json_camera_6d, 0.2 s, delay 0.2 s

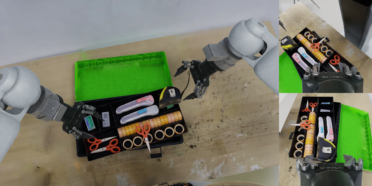R 134 -17 998, -53 43 73, -29 -90 32, 86. L -127 108 901, 54 39 75, -46 88 -12, 55. Camera 1118, 0 -33 -94
{"right": {"position": [0.134, -0.017, 0.998], "rotation": [-0.798, 0.044, -0.600, -0.289, -0.902, 0.319], "gripper": 0.086}, "left": {"position": [-0.127, 0.108, 0.901], "rotation": [0.707, 0.279, -0.650, -0.461, 0.879, -0.123], "gripper": 0.055}}

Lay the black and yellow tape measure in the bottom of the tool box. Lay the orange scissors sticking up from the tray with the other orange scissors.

{"right": {"position": [0.131, -0.015, 1.005], "rotation": [-0.800, 0.043, -0.598, -0.287, -0.903, 0.319], "gripper": 0.086}, "left": {"position": [-0.047, 0.095, 0.924], "rotation": [0.489, 0.558, -0.671, -0.814, 0.568, -0.121], "gripper": 0.039}}
